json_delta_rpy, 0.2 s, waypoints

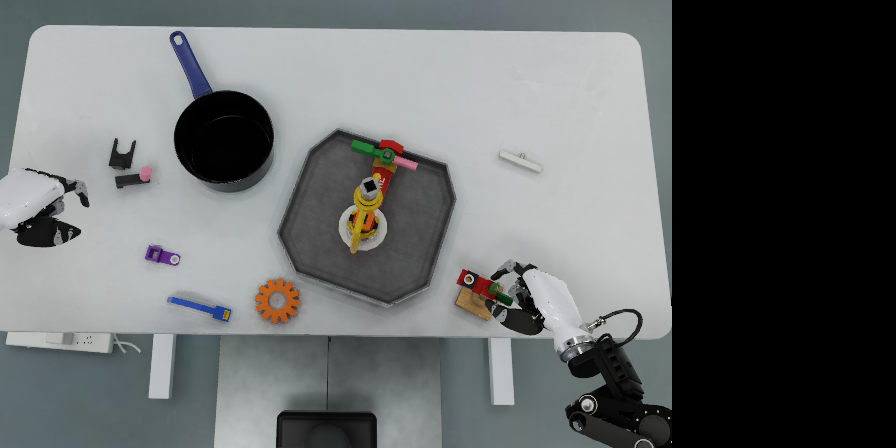R 313 -252 49, 23 84 -49, 97 -26 1, 32, tips -54 111 197, -55 179 187, -64 128 153, -84 130 144, -104 131 134. L 400 380 128, -12 -61 -79, 98 -21 1, 34, tips 39 124 192, 44 184 194, 56 131 159, 76 135 150, 96 137 141. Camera 181 -6 993, 24 0 -97, 2 -100 0

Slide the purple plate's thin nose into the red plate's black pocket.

{"right": {"position": {"x": -2.6, "y": -11.9, "z": 29.9}, "rotation": {"roll": -0.1, "pitch": -0.4, "yaw": -0.1}, "grip": 0.38, "thumb": {"thumb_x": 0.0, "thumb_y": 0.6, "thumb_z": 0.0}, "index": {"index_x": -0.1, "index_y": -0.5, "index_z": 0.1}}, "left": {"position": {"x": -10.0, "y": -26.4, "z": -54.7}, "rotation": {"roll": 2.6, "pitch": -0.3, "yaw": -4.5}, "grip": 0.46, "thumb": {"thumb_x": 0.0, "thumb_y": -1.0, "thumb_z": 0.2}, "index": {"index_x": -0.2, "index_y": 0.9, "index_z": -0.2}}}
